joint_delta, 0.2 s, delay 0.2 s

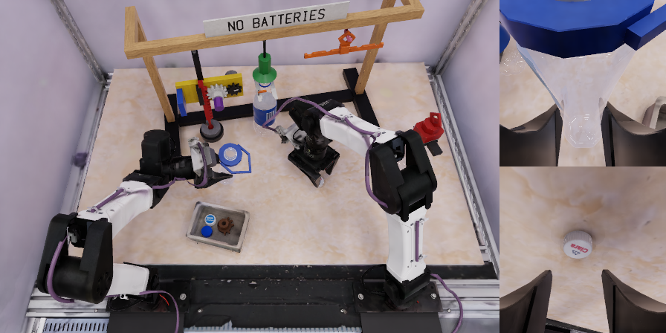R joints 28 118 89 -61 1 -17, 320 -146 45, 0 0 -100, 71 -70 0, 49. L joints -11 78 36 12 62 41, 292 107 148, 22 -95 -24, -96 -17 -22, 34. Camera -157 16 960, 49 4 -87, 1 -100 -4

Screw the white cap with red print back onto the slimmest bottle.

R499514461555500499499 L500500500500500500466
